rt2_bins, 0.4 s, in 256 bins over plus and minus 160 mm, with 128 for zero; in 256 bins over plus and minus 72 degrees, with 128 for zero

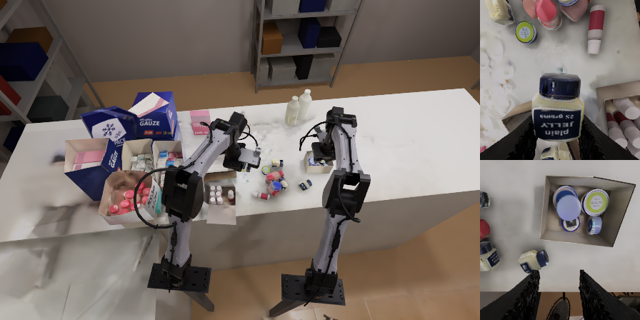R 453 -269 127, 9 1 -100, 18 -98 1, 41. L 397 53 134, 10 -23 -97, -98 15 -14, 38. Camera -150 14 967, 57 4 -82, 8 -100 1

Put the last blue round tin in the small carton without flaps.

0 93 176 106 131 127 179 125 167 186 106 126 126 157 255
